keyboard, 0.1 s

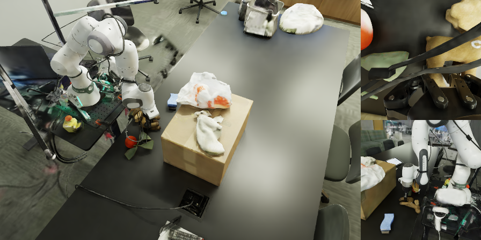R -192 1310 986, 0 100 1, 23 -1 97, 37. Camera 1341, 0 79 62, 100 0 0

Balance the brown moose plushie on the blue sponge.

> x37
